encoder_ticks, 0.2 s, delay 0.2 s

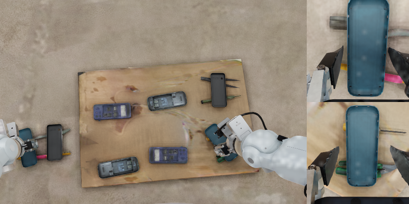R joints -10 38 -77 87 79 -22 16, 360 -252 78, 24 14 -96, 53 -85 0, 69. L joints 21 -41 59 -60 -108 22 -20, 403 414 19, 17 4 -98, 20 -98 0, 62. Camera 178 -3 1391, 24 -2 -97, -9 -100 0
1935,2476,1167,3042,2942,1802,2234,69,2282,1585,2725,1361,823,2302,1825,62

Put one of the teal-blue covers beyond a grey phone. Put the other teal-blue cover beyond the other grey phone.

1907,2514,1161,2979,2934,1832,2218,36,2283,1582,2725,1363,822,2300,1823,36
